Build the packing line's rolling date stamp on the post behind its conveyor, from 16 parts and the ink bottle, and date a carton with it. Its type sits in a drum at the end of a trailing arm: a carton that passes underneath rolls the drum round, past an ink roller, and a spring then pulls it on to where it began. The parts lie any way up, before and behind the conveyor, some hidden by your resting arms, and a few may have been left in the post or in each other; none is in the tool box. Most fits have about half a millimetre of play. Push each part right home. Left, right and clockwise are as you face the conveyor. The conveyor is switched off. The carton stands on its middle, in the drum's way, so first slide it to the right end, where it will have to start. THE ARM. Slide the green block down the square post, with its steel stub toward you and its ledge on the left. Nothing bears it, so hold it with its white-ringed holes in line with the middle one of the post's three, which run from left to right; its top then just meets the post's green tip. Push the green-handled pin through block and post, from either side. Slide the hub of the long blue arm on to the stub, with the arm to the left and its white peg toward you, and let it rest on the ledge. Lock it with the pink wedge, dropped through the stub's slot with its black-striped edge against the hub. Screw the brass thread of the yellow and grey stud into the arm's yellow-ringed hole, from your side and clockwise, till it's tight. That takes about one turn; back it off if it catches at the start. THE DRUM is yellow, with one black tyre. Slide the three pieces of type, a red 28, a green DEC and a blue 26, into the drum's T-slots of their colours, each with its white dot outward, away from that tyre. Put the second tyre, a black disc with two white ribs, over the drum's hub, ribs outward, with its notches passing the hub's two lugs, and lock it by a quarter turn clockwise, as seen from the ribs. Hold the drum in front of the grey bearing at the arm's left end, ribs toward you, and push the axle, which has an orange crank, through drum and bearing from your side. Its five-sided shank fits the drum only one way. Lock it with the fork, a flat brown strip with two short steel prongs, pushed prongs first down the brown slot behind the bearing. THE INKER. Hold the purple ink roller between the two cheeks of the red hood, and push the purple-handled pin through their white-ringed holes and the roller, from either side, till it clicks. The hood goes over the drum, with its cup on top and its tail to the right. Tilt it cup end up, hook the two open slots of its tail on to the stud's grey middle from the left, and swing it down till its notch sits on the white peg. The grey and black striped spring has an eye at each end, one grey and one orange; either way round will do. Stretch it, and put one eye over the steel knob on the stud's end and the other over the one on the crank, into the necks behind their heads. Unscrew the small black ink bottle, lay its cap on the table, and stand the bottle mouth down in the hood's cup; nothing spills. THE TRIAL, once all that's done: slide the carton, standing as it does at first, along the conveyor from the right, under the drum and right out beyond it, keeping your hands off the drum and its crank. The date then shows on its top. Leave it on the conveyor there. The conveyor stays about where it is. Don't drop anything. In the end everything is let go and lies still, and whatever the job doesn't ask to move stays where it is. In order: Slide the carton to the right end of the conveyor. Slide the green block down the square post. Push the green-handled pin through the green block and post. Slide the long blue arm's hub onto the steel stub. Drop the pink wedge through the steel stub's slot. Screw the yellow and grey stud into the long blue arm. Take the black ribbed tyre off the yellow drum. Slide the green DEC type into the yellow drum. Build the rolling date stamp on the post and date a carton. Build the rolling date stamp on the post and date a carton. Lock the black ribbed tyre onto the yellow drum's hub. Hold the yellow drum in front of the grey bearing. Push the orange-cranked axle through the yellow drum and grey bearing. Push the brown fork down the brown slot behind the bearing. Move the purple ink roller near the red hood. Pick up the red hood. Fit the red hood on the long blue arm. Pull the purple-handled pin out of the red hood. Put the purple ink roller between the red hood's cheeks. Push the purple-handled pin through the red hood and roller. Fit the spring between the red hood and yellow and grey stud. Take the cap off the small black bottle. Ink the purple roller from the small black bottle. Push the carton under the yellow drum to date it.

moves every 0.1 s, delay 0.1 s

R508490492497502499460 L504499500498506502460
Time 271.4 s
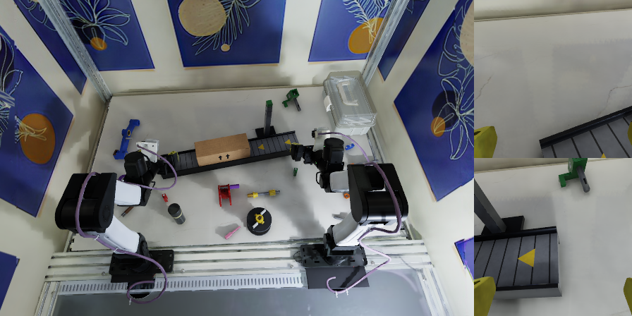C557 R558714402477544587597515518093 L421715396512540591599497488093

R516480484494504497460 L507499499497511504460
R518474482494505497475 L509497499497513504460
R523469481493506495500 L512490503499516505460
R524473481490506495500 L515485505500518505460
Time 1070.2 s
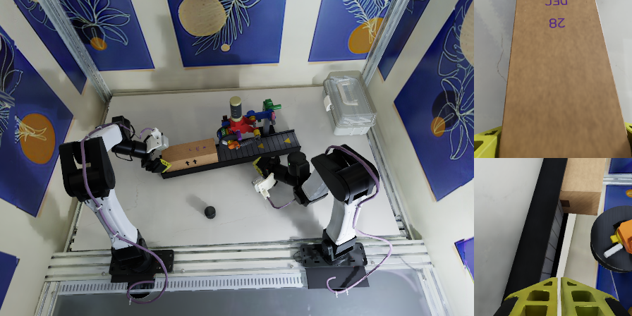C557 R507716383421529554476404516000 L430717390572568515522499402072

L496500499500500503500
L497499499
hold
hold
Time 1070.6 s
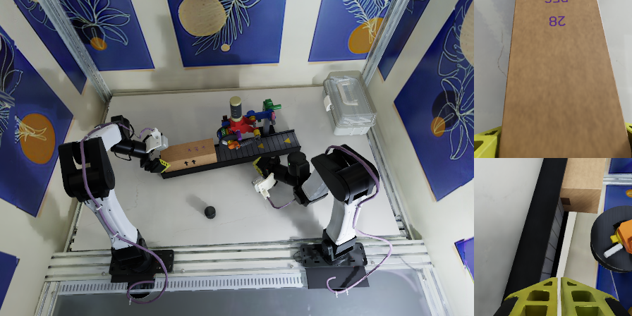C557 R507716383421529554476404516000 L429717390570569515522500402072

hold
hold
hold
hold
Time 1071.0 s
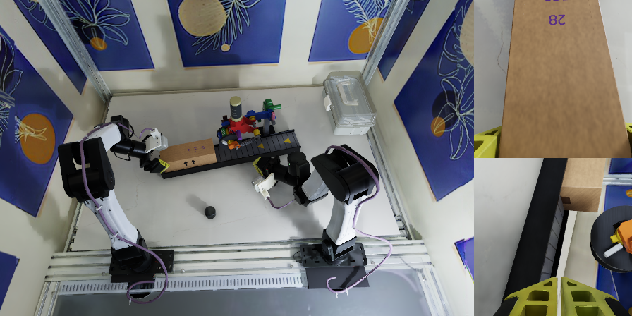C557 R507716383421529554476404516000 L429717390569570515522500402072

hold
R509498501494505502540 L502499500500500499522
R518496501488511504540 L501499500500500499522
R526492503485515506536 L503487501500500498513
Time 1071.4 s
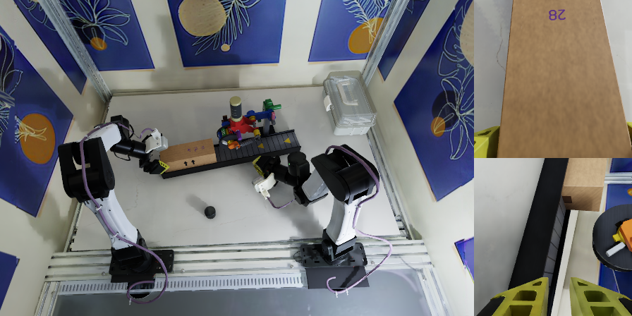C557 R509717383422531554476405520026 L428718389568572515522500402086

R529485505484517508512 L505474501501500497500
R529485506484518509506 L503460500501497497500
R529490505483517508500 L501451497501493496500
R521496502485513506500 L501459495500493496500
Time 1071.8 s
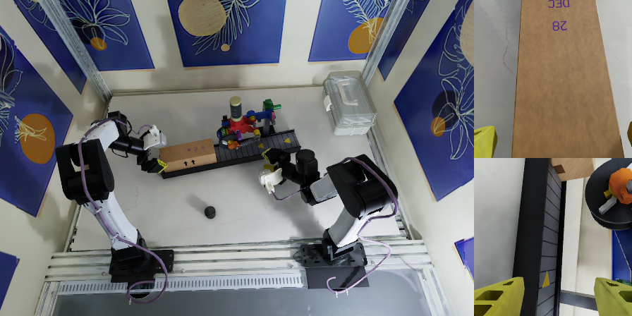C557 R517713385430534563488407536050 L427711390567573517523501403092

R523496502485514507500 L497465492498486496500
R526493503484515508500 L494470490496481495500
R531487505484518509500 L490472488496476496500
R532484505484519510500 L488475486496473496500
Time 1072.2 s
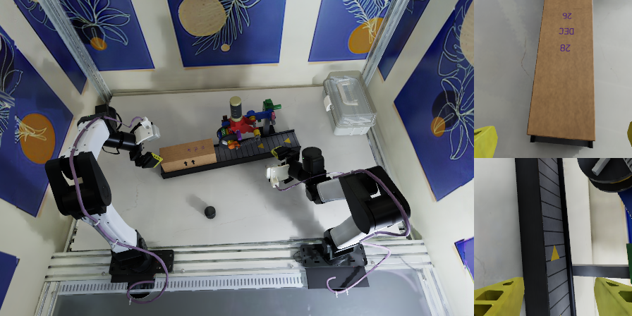C557 R526712386437540567500414551050 L424698388563573527535504407092

R531483505485519511500 L488480489496472496500
R531482507485519511500 L487483493497472496500
R531479507486520512500 L486485496499472496500
R531477506487520512500 L485486497500472497500
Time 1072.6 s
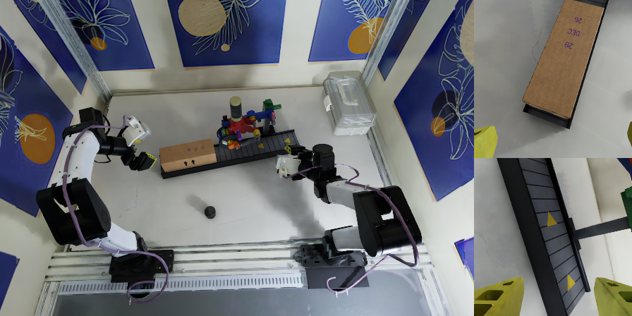C557 R536709387448546572519424562050 L420690381554574540559500419092

R531475504487520512500 L484486498501471497500
R531476502487520512500 L483486499502471497500
R531475501488520512500 L482488500502471497500
R531476498488520512500 L481489501502471498500
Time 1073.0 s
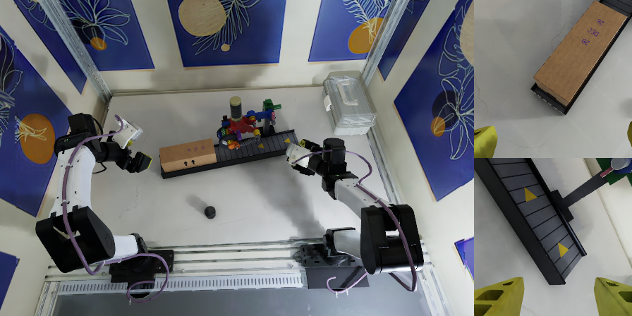C557 R547704388458551575541436565050 L415685376541575552579500439092

R531475496489520513500 L480490501502471498500
R530474495490521513500 L479490501503471498500
R529473493491521513500 L479492501504471498500
R528473491491521512500 L479492501505472498500
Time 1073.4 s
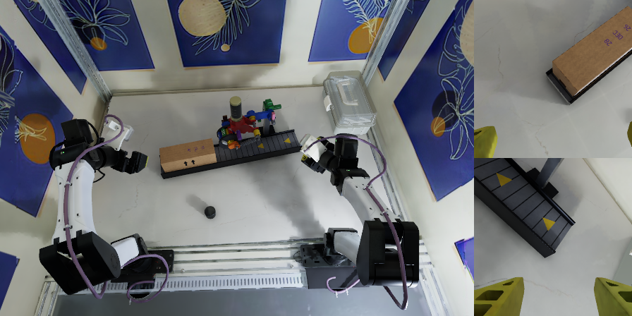C557 R557700387469556576562451561050 L410681372525576560593499463092

R528472490491521512500 L479494502505472499500
R527472489492521512500 L478494503505471499500
R526473487492522512500 L477497503505471500500
R525473486493522512500 L477499503506471500500
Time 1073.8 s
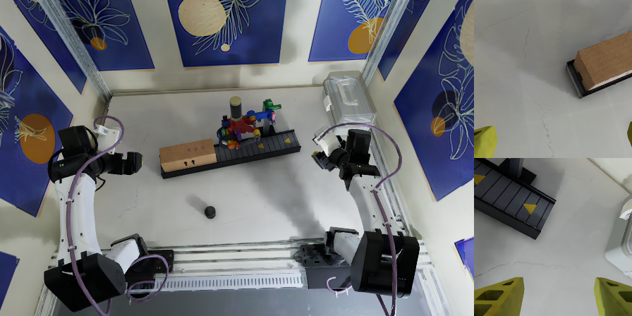C557 R567695385479562576579465550050 L405680367506577564600500490092

R523473485493522512500 L484500507506479500500
R523473484494522512500 L489498512507487500500
R521473484495523512500 L493496516507493500500
R519474484496522511500 L496495517507497500500
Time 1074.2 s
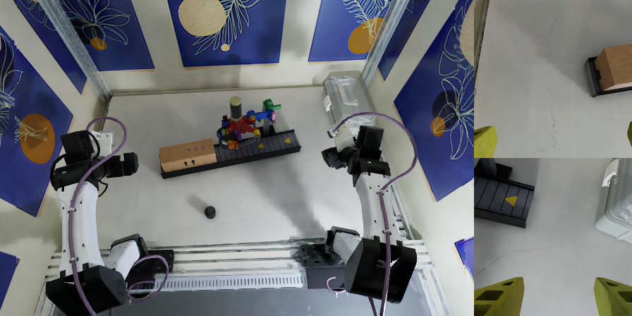C557 R575690381489567573592479533050 L401681364493578563600500510092

R512477488498516508500 L498495517507499500500
R510478489498515507500 L499495517507500500500
R509479490499514506500 L499496517507500500500
R510478491500513505500 L499495515506500501500
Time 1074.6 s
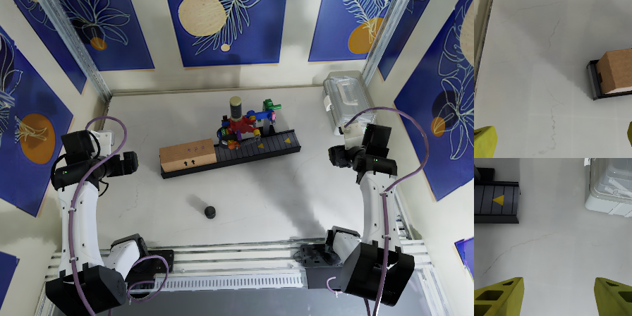C557 R579687377495571570598490516050 L400681365492577564599500512092

R509478493501511504500 L498495512505500501500
R507478494501511503500 L498495509504501501500
R505478495501511503500 L498496505503500501500
R505477495501512504500 L498498502
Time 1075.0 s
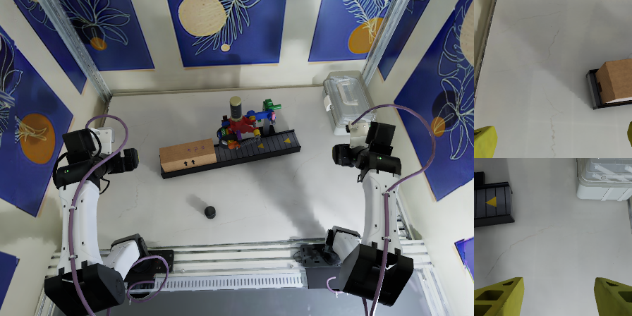C557 R581685375499574568600496505050 L400680368492574567599500512092

R505478495501512504500 L499500500
R504481496502508502500
R502484498502505500500
R501486499503502499500
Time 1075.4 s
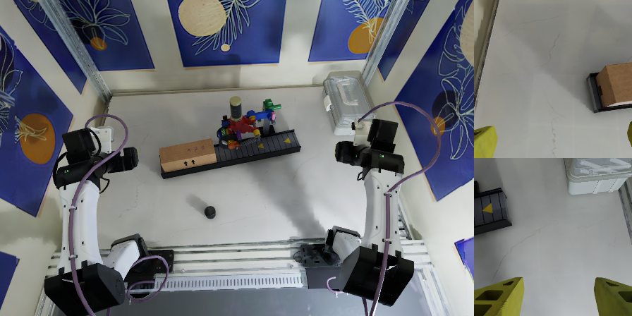C557 R583683374503575566600501494050 L400679368492573568599500512092

R500485500503501499500
R500484501504500498500
R499484502504499498500
R500486502504499498500
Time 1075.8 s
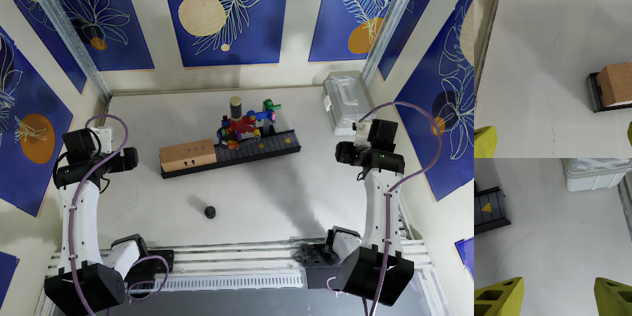C557 R583683373504575566600502492050 L400679368492573568599500512092

R500490501503499498500
R499495500
R499498500
hold
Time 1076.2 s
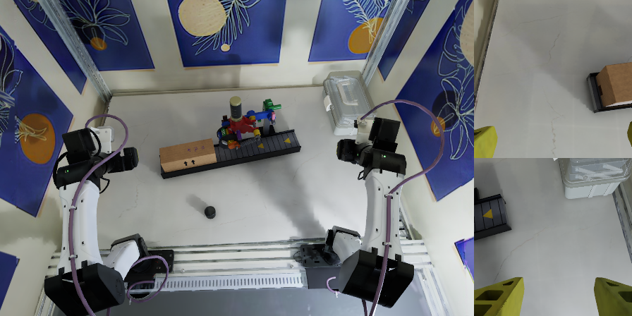C557 R583680373505573568600501492050 L400679368492573568599500512092

hold
hold
hold
hold
hold
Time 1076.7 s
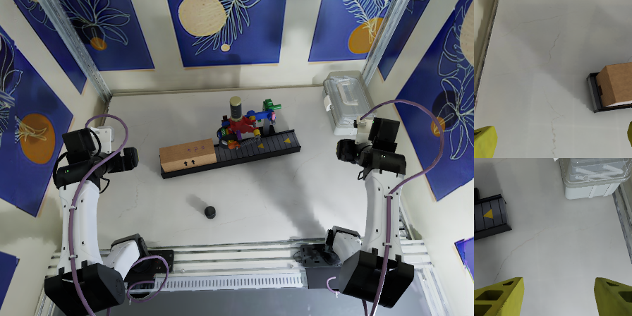C557 R583680373505573568600500492050 L400679368492573568599500512092

hold
hold
hold
hold
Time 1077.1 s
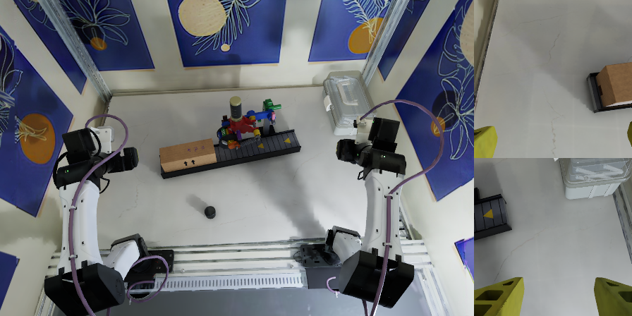C557 R583680373505573568600500492050 L400679368492573568599500512092

hold
hold
hold
hold
